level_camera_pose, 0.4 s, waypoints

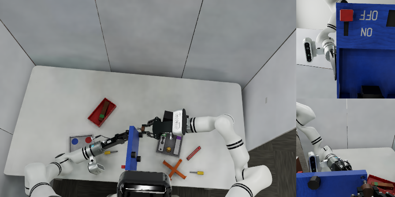R -9 1041 278, -88 47 6, 6 0 100, 23. L -70 1103 272, 92 -15 36, 17 99 -1, 33. Camera 1323, 0 93 37, 100 0 0
R498760319412547506506500600023 L483776318592485536517599499033

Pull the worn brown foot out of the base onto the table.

R501760319412548506506500600011 L483776318592485536517599499020
